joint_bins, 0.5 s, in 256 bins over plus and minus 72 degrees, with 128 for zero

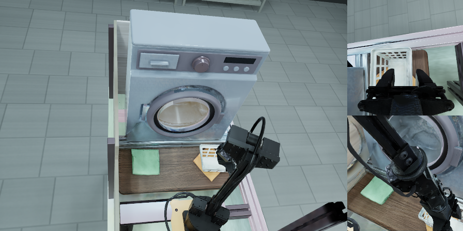R joints -27 3 60 -66 16 -48, 188 -149 111, 17 -41 -89, -97 7 -22, 35. Camera -201 250 915, 58 -22 -79, -13 -98 18

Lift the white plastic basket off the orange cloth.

129 131 129 117 129 139 179
